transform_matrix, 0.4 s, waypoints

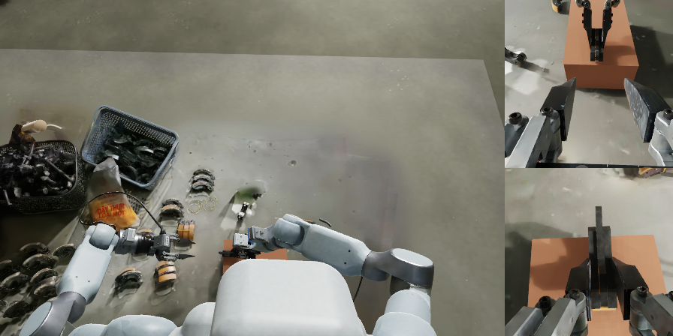R 343 119 84, -4 61 -79, 100 5 -1, 19. L 336 252 146, 6 -88 -48, -100 -6 0, 42. Camera -1 30 1442, 45 2 -89, 3 -100 -1
right matrix: -0.031 0.999 -0.039 0.343 0.790 0.048 0.612 0.119 0.613 -0.011 -0.790 0.084; gripper: 0.019
left matrix: 0.027 -0.998 0.056 0.336 -0.477 -0.062 -0.877 0.252 0.878 -0.003 -0.478 0.146; gripper: 0.042

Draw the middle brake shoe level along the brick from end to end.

right matrix: -0.055 0.998 -0.026 0.343 0.851 0.060 0.521 0.132 0.522 0.006 -0.853 0.088; gripper: 0.000
left matrix: 0.027 -0.998 0.057 0.336 -0.477 -0.063 -0.877 0.252 0.878 -0.004 -0.478 0.146
